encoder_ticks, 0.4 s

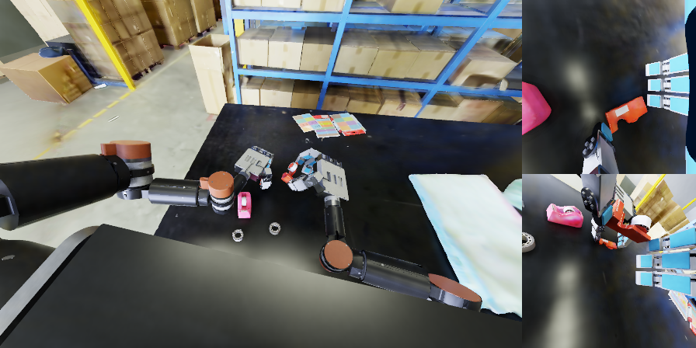R joints 132 -100 0 69 -57 -79 -51, 532 -33 146, 16 55 -82, -90 43 12, 67, tips -99 -51 144, -129 -154 145, -84 -144 139, -56 -159 135. L joints -144 -95 -1 71 33 -65 94, 596 114 21, 3 12 -99, 96 29 7, 94, tips -102 48 144, -127 160 144, -100 178 142, -69 188 140. Torso joints 469. Base. Head 12 52. Camera 129 13 650, 61 14 -78, 21 -98 -1
3545,908,2044,2828,1399,1151,1464,67,-99,-51,144,-129,-154,145,-84,-144,139,-56,-159,135,414,971,2033,2861,2423,1313,3117,94,-102,48,144,-127,160,144,-100,178,142,-69,188,140,469,0,0,2048,2179,2635

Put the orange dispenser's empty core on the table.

3545,908,2044,2828,1399,1151,1464,65,-99,-50,144,-129,-153,145,-84,-145,139,-56,-159,135,406,975,2033,2880,2409,1302,3131,103,-102,47,144,-130,163,143,-103,182,142,-71,192,139,469,0,0,2048,2178,2634
